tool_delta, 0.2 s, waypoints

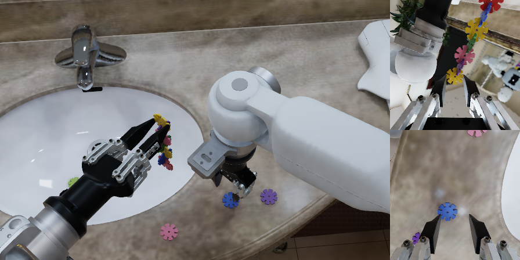R 59 936 442, -2 100 3, -72 -3 69, 43. L -55 684 425, 64 0 77, -71 39 59, 31. Camera 963, 0 85 52, 100 0 0

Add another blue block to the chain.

R498490508502501499501 L500499501500500500487
